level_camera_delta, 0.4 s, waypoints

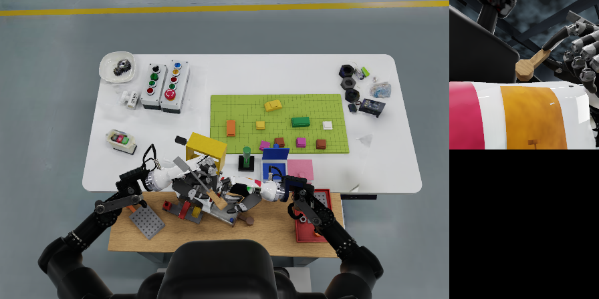R -20 912 254, -48 -66 -58, -68 -15 72, 44, tips -72 106 182, -80 177 201, -69 120 145, -87 120 134, -108 124 127. L -46 845 261, 61 -19 -77, 69 -35 63, 16, tips -1 144 169, 5 186 182, 17 144 132, 32 153 122, 53 161 116. Camera 1207, -1 91 41, 100 2 0

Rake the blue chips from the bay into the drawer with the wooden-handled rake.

R497492498500499500505t500501500i500500500 L499500500500500500485t500500500i500500500r500500500
